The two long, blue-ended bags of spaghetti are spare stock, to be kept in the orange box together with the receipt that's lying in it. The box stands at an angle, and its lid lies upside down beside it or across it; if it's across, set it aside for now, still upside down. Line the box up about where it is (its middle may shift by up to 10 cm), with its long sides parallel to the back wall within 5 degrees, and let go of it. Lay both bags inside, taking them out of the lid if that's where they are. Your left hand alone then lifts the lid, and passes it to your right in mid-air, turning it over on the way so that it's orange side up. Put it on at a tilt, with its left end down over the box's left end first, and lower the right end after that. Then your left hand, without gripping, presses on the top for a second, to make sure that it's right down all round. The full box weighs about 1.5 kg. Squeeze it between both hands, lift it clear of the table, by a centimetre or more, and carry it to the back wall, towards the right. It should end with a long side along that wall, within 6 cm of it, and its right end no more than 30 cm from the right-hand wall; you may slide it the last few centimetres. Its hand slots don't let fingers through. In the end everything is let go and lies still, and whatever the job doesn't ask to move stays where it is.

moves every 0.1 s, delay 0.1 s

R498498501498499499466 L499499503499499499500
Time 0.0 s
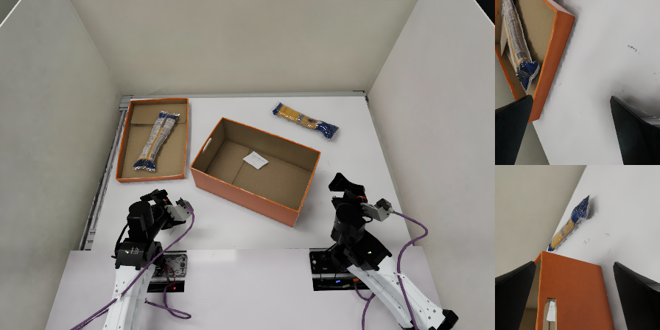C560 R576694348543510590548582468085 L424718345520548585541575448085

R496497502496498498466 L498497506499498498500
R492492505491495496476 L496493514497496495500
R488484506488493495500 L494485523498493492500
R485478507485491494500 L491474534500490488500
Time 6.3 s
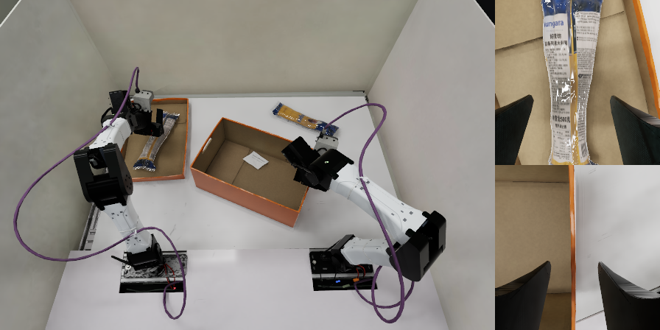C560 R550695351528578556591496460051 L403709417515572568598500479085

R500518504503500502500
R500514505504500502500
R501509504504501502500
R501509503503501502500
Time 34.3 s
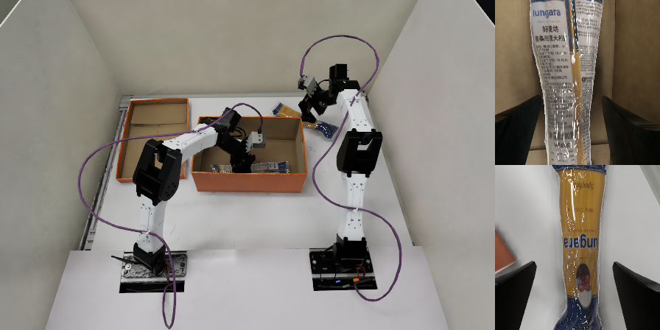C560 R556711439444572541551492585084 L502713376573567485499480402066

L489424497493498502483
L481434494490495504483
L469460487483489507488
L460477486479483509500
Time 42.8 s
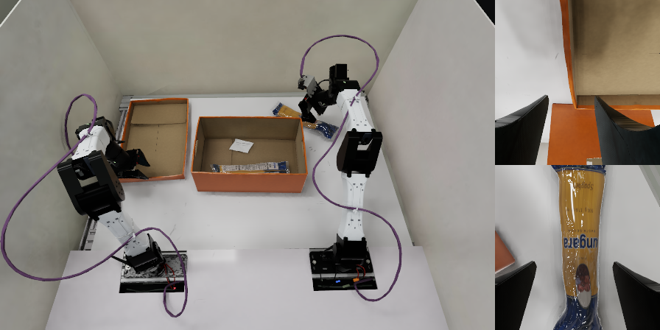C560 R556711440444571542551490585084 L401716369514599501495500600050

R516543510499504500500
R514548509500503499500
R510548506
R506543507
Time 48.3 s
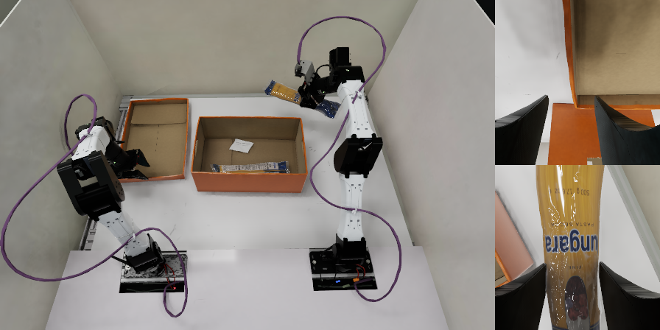C560 R548686435439566544544482588052 L402716369514599501495500600050

R469444463506490503490
R474452469505492503490
R470459467504491503490
R469464466503491503490
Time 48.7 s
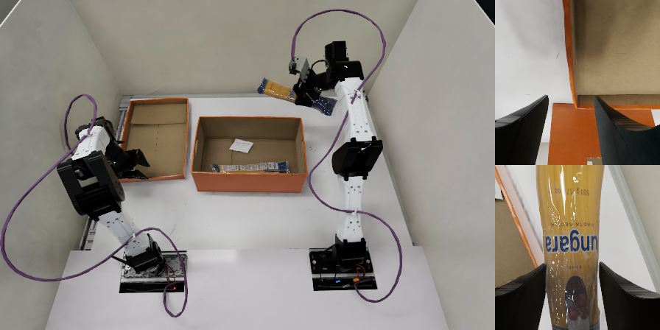C560 R539679428436566539537482591052 L402716369514599501495500600050

R467464463502491503490
R474464469503492504490
R472466468503492504490
R471472466502492504490
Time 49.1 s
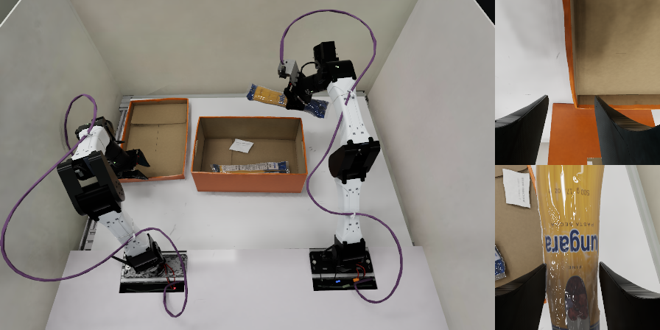C560 R530677421433567532530485594052 L402716369514599501495500600050

R468475462500491503490
R472474470502492504490
R469474471503492504490
R470479469501492505490
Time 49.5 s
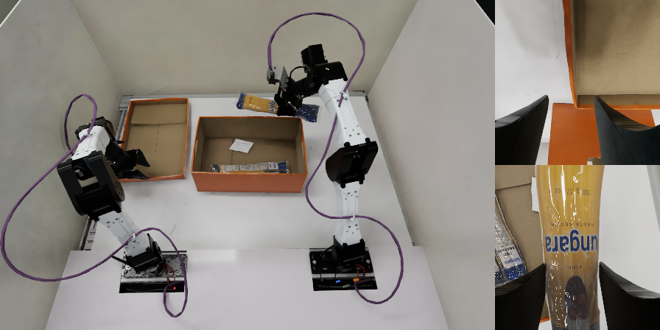C560 R521677413431569523521489597052 L402716369514599501495500600050

R468481465499492504490
R473478471501493505490
R471480471501493506490
R471484469499493506490
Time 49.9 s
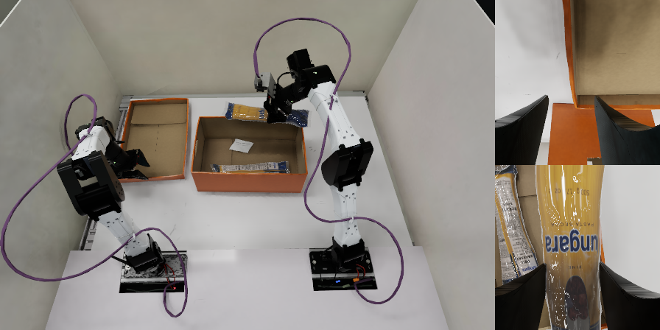C560 R511679405430570514513492599052 L402716369514599501495500600050

R468487467499493506490
R472483474500494507490
R471489474500494508490
R473494476500495508490
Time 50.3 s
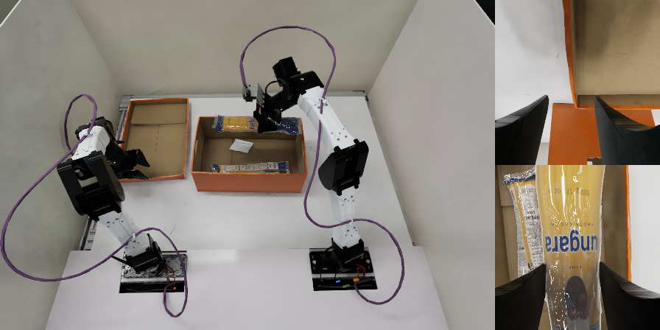C560 R503683397430571506505497600052 L402716369514599501495500600050

R477497478500496508490
R480505483501497508490
R484510490502498508490
R489509495503499509490
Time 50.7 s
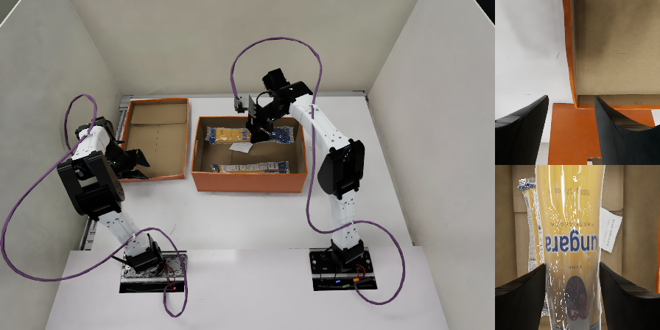C560 R498692391430571499501502600052 L402716369514599501495500600050

R492511500504500508490
R492512501505500509490
R493510501506500509490
R493512501506500509490
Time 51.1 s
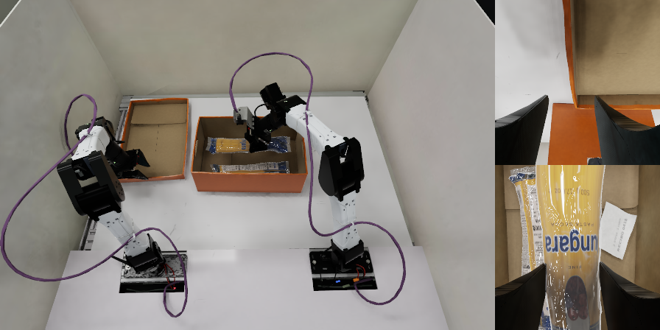C560 R498706391430572498501503600052 L402716369514599501495500600050

R492512502506500509490
R492504503506500509490
R492507503505500509490
R492512503505500508490
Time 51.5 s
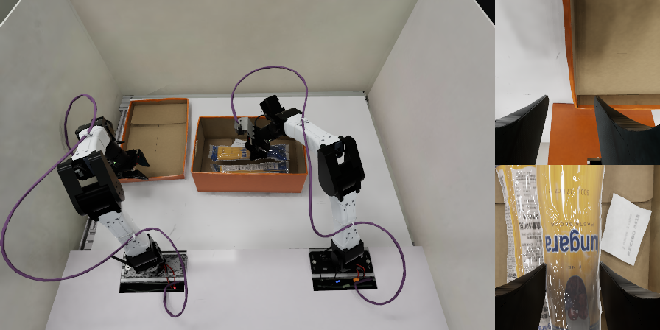C560 R497715391429571500501501600052 L402716369514599501495500600050

R493508502503500508490
R496512498501500505490
R497513498499501504490
R499518496498501503490
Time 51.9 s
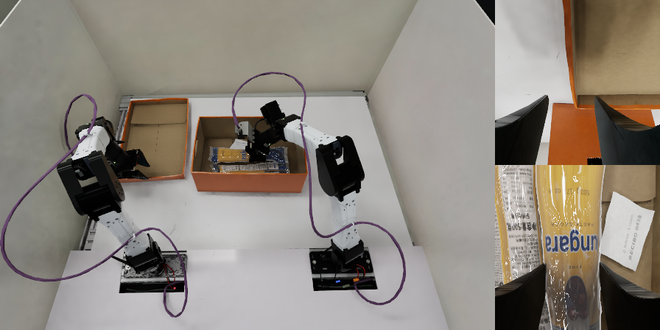C560 R497720392428569502501497600052 L402716369514599501495500600050

R501521494496501501490
R501518494496501501490
R503521492494501500490
R505522489493501499490
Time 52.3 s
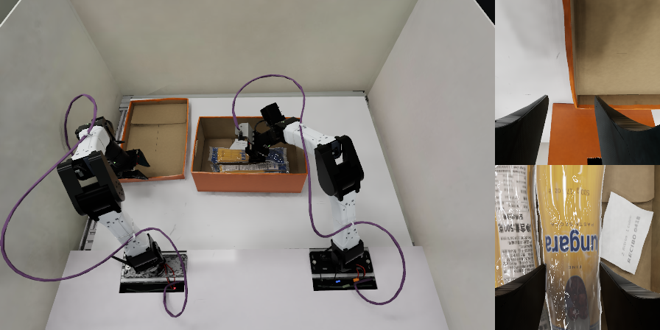C560 R497722392427569504501496600052 L402716369514599501495500600050

R506524487492502498490
R507525486491502497490
R508526485491502497490
R509528484490502496490
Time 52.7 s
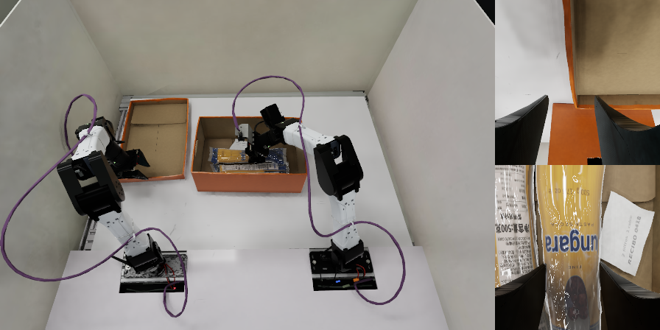C560 R496723392427569504501496600052 L402716369514599501495500600050

R510529484490502496490
R510528484490502496490
R510528484490502496490
R510527483490502496490
R510527483490502496490
R510527483490502496490
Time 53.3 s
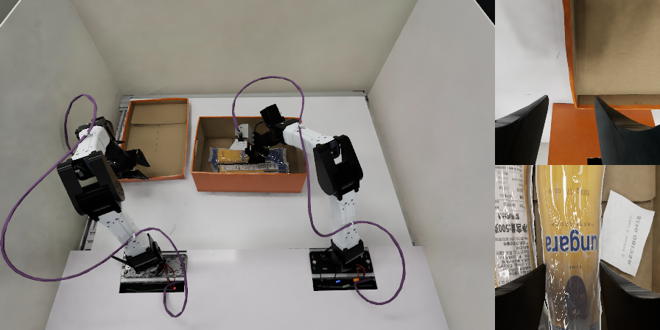C560 R496724393427569504501495600052 L402716369514599501495500600050

R510526483490502496490
R510526483489502496490
R510526483489502496490
R510526483489502496490
R510526483489502496514
R510526483489502496513
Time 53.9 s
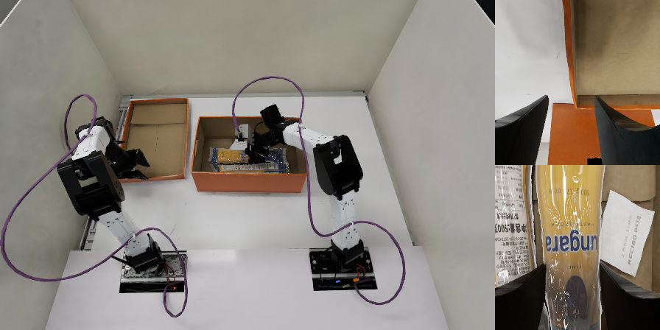C560 R496724393427569504501495600052 L402716369514599501495500600050

R510526483489502496512
R510524483490502496500
R510523483490502495500
R509521484491501495500
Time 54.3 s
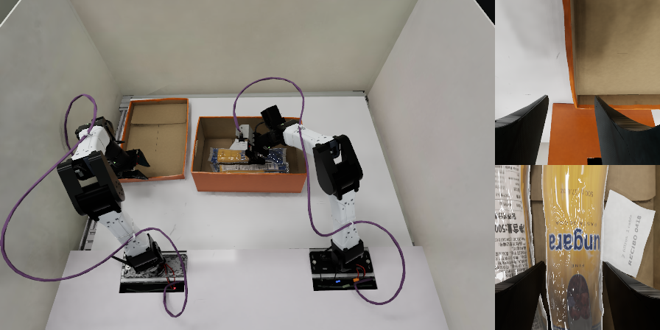C560 R496725393426567505502496600063 L402716369514599501495500600050

R509520484491501494500
R509517484491501494500
R509514484492501495500
R508502485492501495500
R506489486493500496500
R505471487494500497500
R504454489494500498500
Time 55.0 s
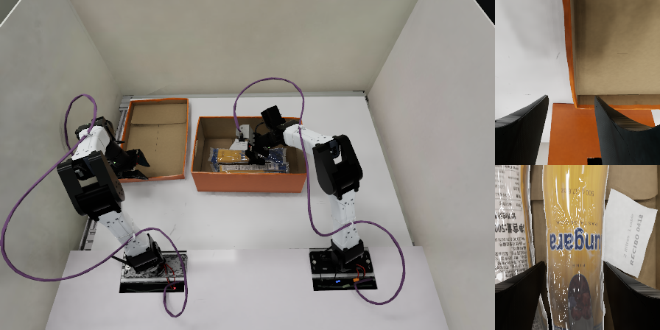C560 R497724392427568503502498600063 L402716369514599501495500600050

R503435491496500499500
R501419493
R503411492499501501500
R503428493
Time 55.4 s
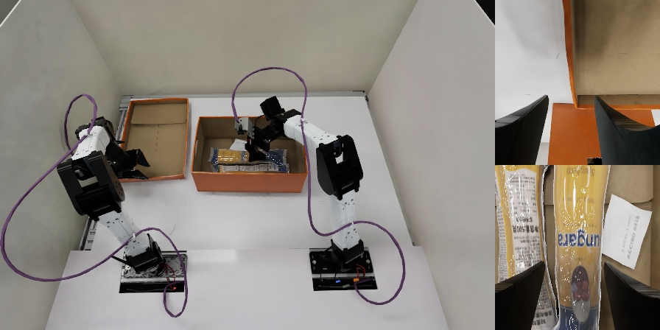C560 R497711392428569499502504600064 L402716369514599501495500600050

R506430490500502502500
R513442487496506504520
R517443487494510507520
R523446486493515511515
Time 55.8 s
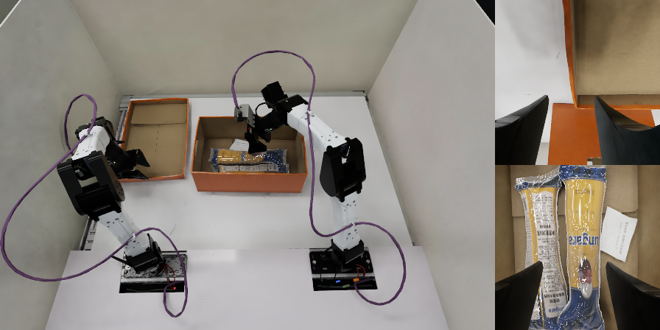C560 R497698389426568498505509599083 L402716369514599501495500600050

R527449486492518513500
R529454487491520515500
R524457491491520516500
R522459492491520516500
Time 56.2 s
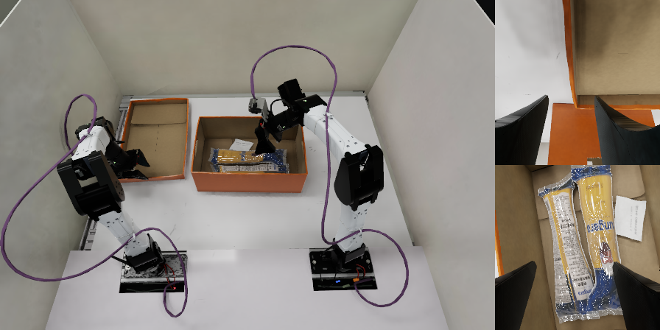C560 R506689384420560504522523595084 L402716369514599501495500600050

R521460492492520516500
R521459492493520517500
R522458492493520517500
R522458493493520517500
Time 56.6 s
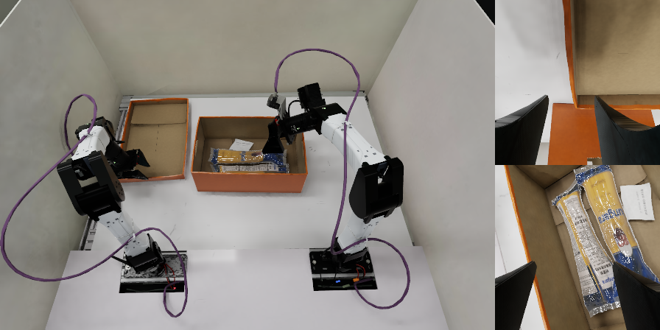C560 R513683379415550513537540584084 L402716369514599501495500600050

R522459494493520517500
R523462493493520516500
R523462492493520516500
R524462492493520516500
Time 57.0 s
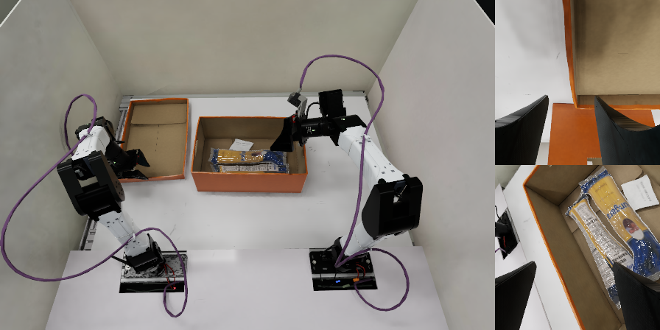C560 R521676376412540525545556569084 L402716369514599501495500600050

R524463492493520516500
R524465492493520516500
R524466492493520516500
R524468492492520515500
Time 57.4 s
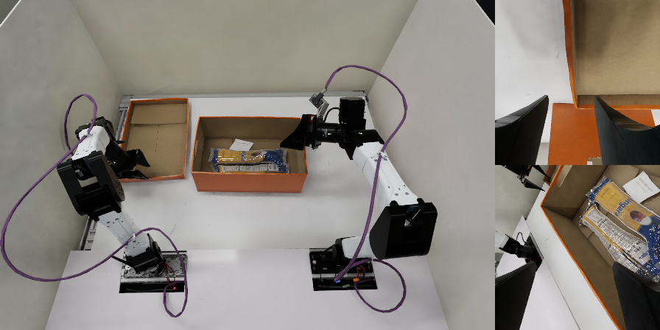C560 R528670372413531538548571551084 L402716369514599501495500600050

R524468492493520515500
R524469492492521515500
R525471491492521515500
R525472492492521515500
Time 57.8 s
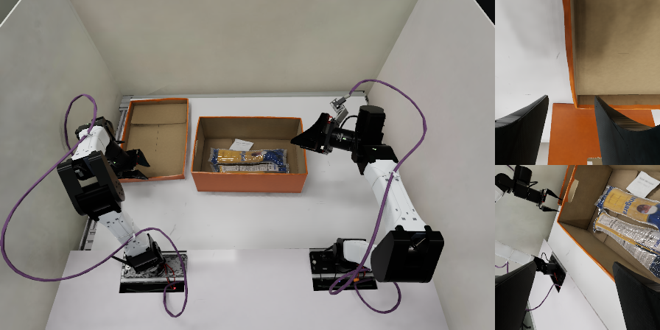C560 R535663368418524551545583533084 L402716369514599501495500600050

R525473492492521515500
R525475492492521515500
R525476492492522515500
R526477493492522515500
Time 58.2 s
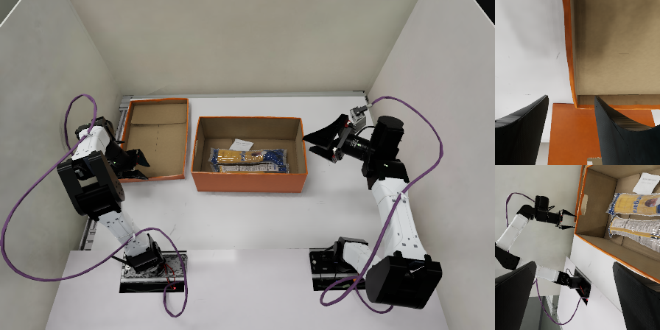C560 R542658363425519563535592515084 L402716369514599501495500600050

R526479494492523515500
R526481496492523514500
R525484497492521513500
R521487498493519511500
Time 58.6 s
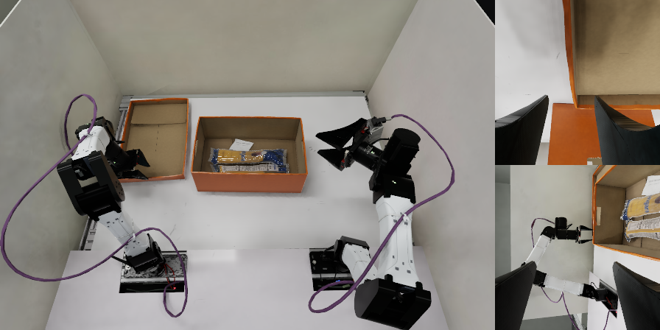C560 R548652359434514574522597501084 L402716369514599501495500600050

R519491500493517509500
R516495500493515507500
R516496501494514506500
R517495501495514505500
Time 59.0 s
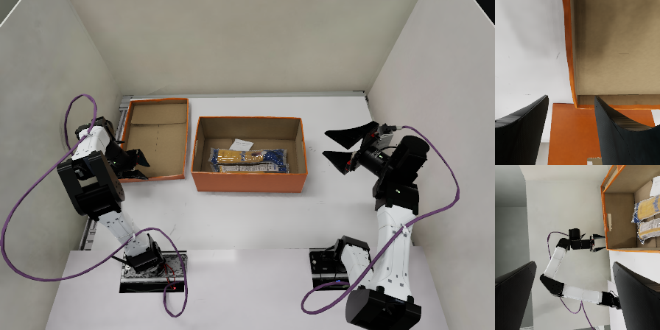C560 R552650358440514579512599492084 L402716369514599501495500600050

R515495501497512503500
R514494501498512503500
R513493501498512503500
R512493501500511501500
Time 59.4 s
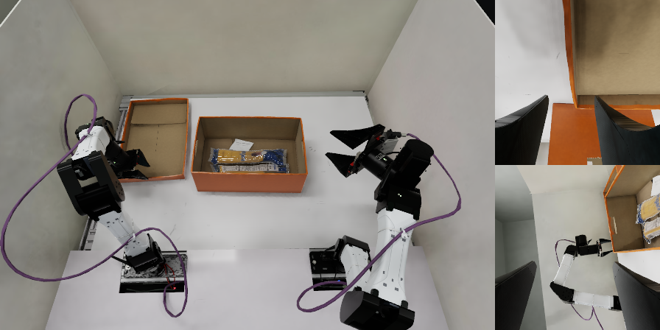C560 R554649357445515582506599486084 L402716369514599501495500600050

R510494502501509500500
R509495503502508498500
R508496504502507498500
R508497504502507497500
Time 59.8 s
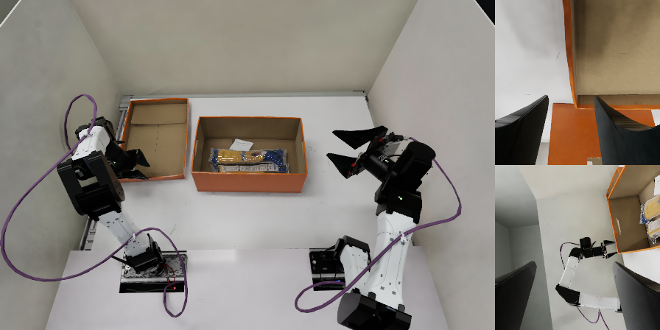C560 R554649356446515583503599485084 L402716369514599501495500600050

R508496504502507497500
R508497504503507497500
R508496504503507497500
R508496504503506496500
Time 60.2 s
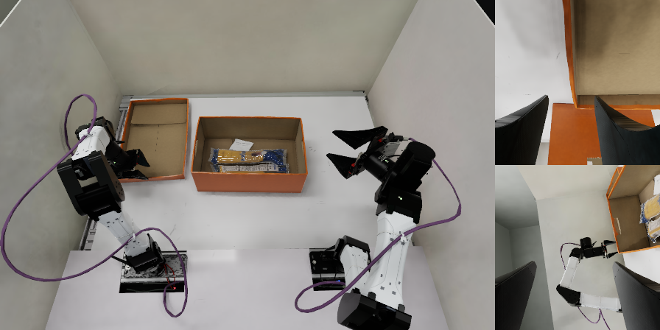C560 R554649356446515583503599484084 L402716369514599501495500600050

R508496505503506496500
R508496505503506496500
R508495504503506496500
R508495504504506496500
R508495504504506496500
R508495504504506496500
R507495504504506496500
R507495504504506496500
R507495504504506496500
R508495505504506496500
R508496505503506496500
R507495504503505496500
R506495504504505496500
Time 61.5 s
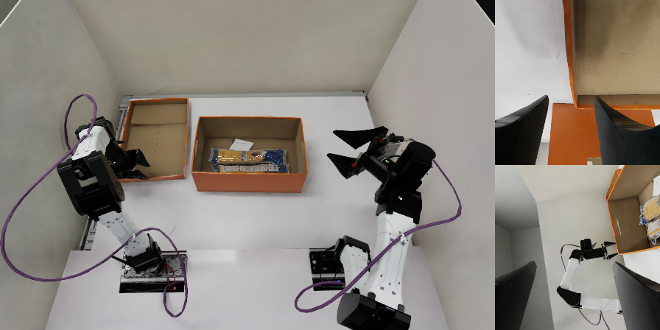C560 R555649357447515584502599483084 L402716369514599501495500600050

R506495503504505496500
R506495503504505496500
R506495503504504497500
R505495503504504497500
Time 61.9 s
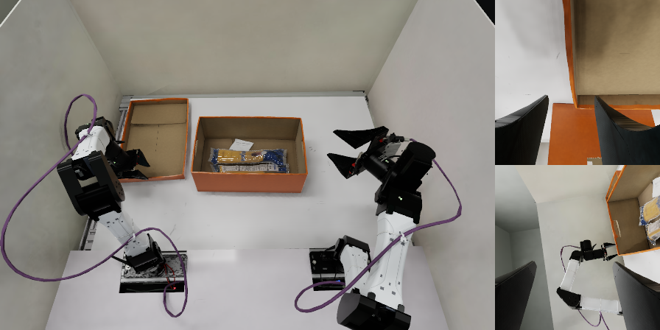C560 R555649357448516584503599483084 L402716369514599501495500600050

R505495502504504497500 L506513501
R505495502504504497500 L510523501499501500500
R505495502504504497500 L511526501
R505495503504504497500 L509526504
R505495503503504497500 L507526507
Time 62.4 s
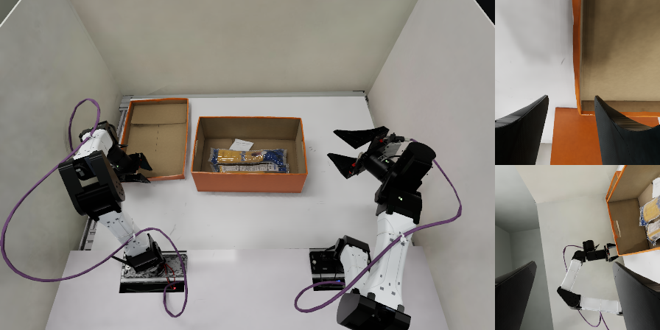C560 R555649357448515584503599484084 L403721368515599499495501600050

R504495503503503497500 L505526505
R504496503503503497500 L505524504
R504496502503503497500 L504518504
R504495502503503497500 L504516504
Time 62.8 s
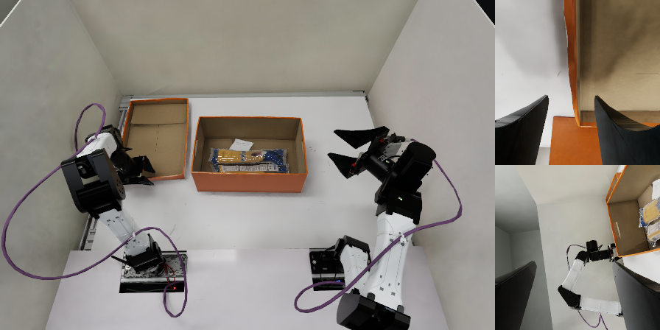C560 R556649357449515585503599484084 L404726368515599500495501600050

R504496502503503497500 L505516504
R504496502503503497500 L505516502
R504495502503503497500 L502513501499499499500
R504495502503503497500 L499509500
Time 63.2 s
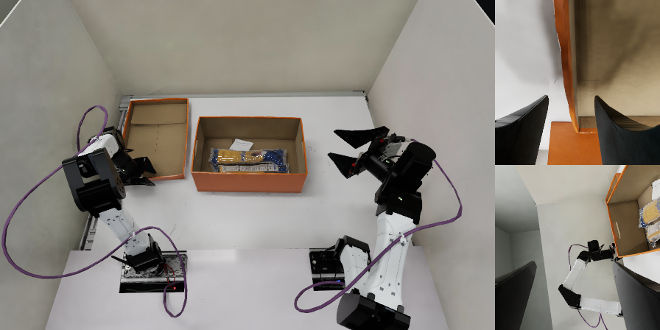C560 R556649357449515585503599484084 L404728369514599500495500600050

R503496502503503497500 L498507501500498500500
R503495502503503497500 L500507500499499500460
R503495502503502497500 L500507500499499500460
R504495502503502497500 L500506499499499500460
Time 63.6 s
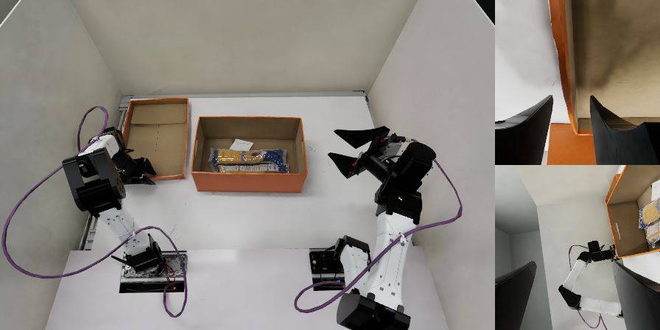C560 R556649357450516585503599484084 L404729369514599501495500600011

R503495502503502497500 L500506499499499499488
R503495501503502497500 L501506499499499499495
R502495501503502497500 L501506499
R503495501503502497500 L500506499
R503495501503502497500 L500506499
R503495501503502497500 L500506499
R503495501503502497500 L500506499
R503495501503502497500 L500506499
R503495501503502497500 L500506499
R502495501503502498500 L500506499
R502495501503501498500 L500506499
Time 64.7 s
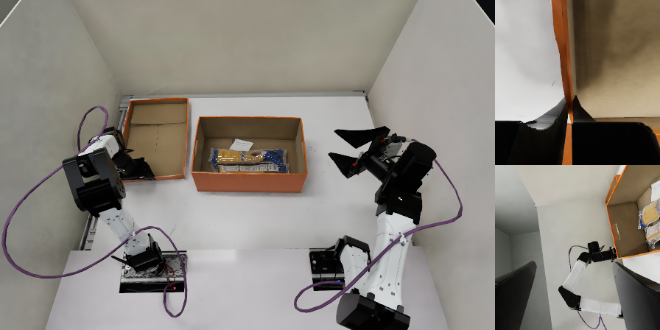C560 R556649357450516585503599484084 L404729369514599501495499600004

R501495501503501498500 L500506499
R501495501503501498500 L500506499
R500495500503500498500 L500506499
R500495500503500498500 L500506499
R500495500503500498500 L500506499
R500495500503500498500 L500506499
R500495500503500498500 L500506499
R500495500502500498500 L500506499
R500495500 L500506499
R500495500 L500506499
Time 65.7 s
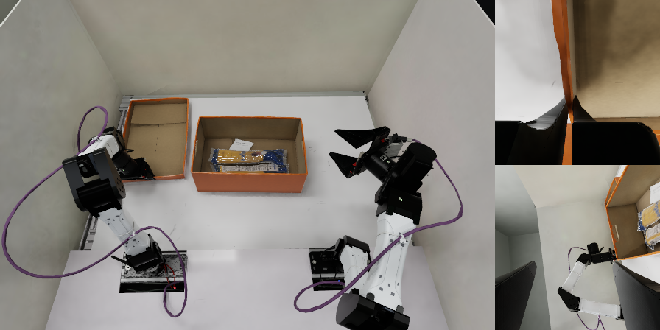C560 R556649357451516586504599484084 L404729369514599501495499600004

R500495500 L500506499
R500496500 L500506499
R500497500 L500506499
L500506499
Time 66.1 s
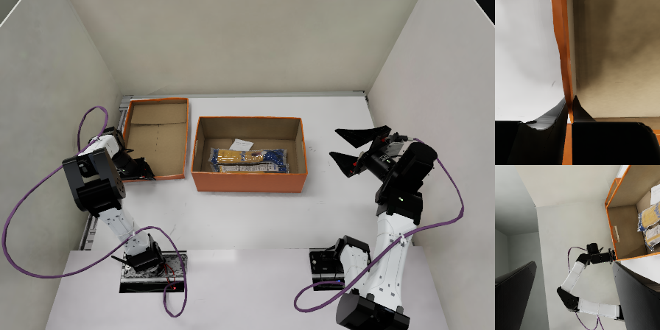C560 R556648357451515586505599486084 L404729369514599501495499600004

L500506499
L500506499
L500502499
L500498499
L499486499
L498474499
L496459499500499501496
L495447499
L497450498501500502496
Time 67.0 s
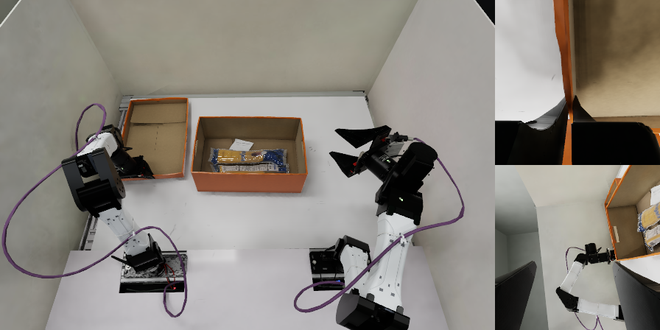C560 R556648357451515586505599486084 L403724370515599500494501600004

L496447495505501507496
L496447492508503511497
L494447489512504517497
L493448493517505521498
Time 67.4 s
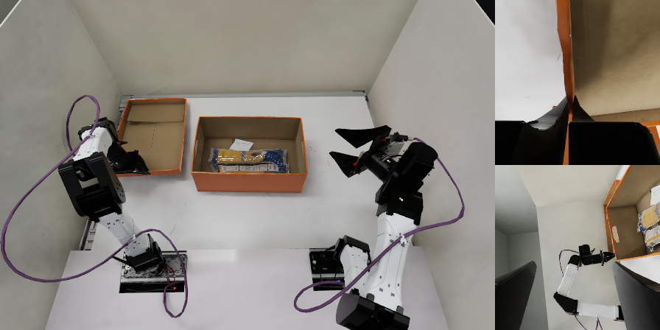C560 R556648357451515586505599486084 L402714367508600501494499600003

L494450497521507523498
L494453500522508524498
L493455505524509525498
L491456507525509525498
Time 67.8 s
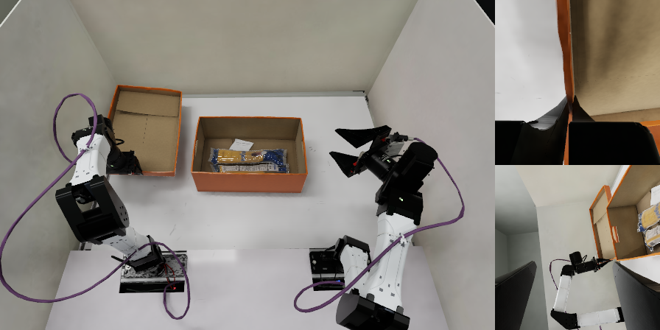C560 R556648357451515586505599486084 L401703362490598514500486599003

L490454508525509526498
L489451510526509527498
L489449512526509528498
L489449512527509528498
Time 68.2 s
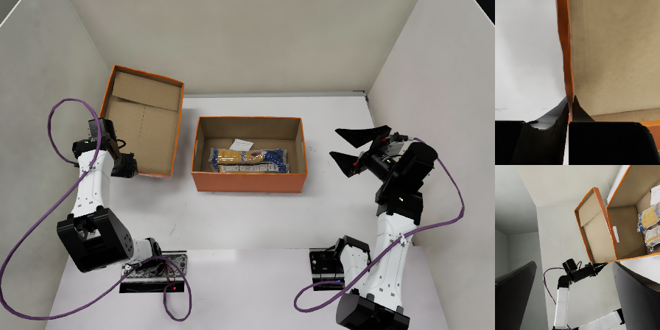C560 R556648357451515586505599486084 L399695359472591530511472595003

L488447511527508528498
L488446511528507528498
L489443511529507528498
L489440512529507528498
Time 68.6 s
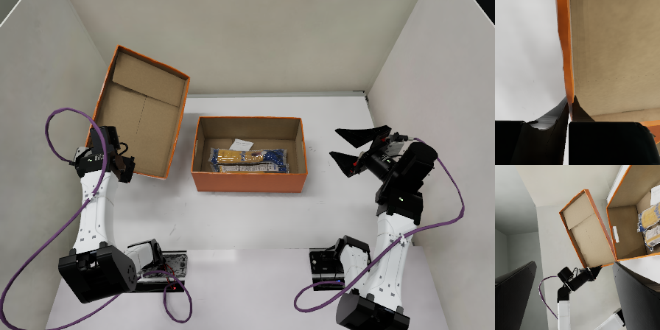C560 R556648357451515586505599486084 L398688356457578546526462589003

L490438511530506528498
L490435511530505528498
L492434510531505528498
L492432508531505528498
